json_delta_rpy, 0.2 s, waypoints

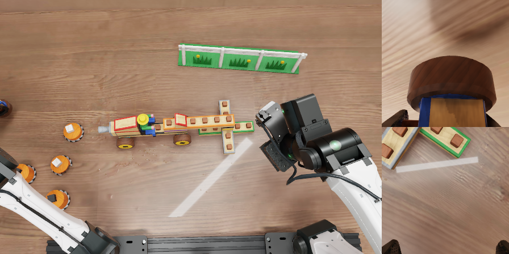R 234 -168 167, 34 12 -93, 59 -80 11, 58. L 388 563 74, 40 -30 -86, 62 78 2, 42. Camera 20 38 903, 33 -1 -94, -2 -100 0

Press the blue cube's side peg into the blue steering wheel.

{"right": {"position": {"x": 0.3, "y": 0.2, "z": 0.1}}, "left": {"position": {"x": -3.9, "y": 1.1, "z": -13.4}, "rotation": {"roll": -0.8, "pitch": 0.9, "yaw": 1.0}, "grip": 0.00}}
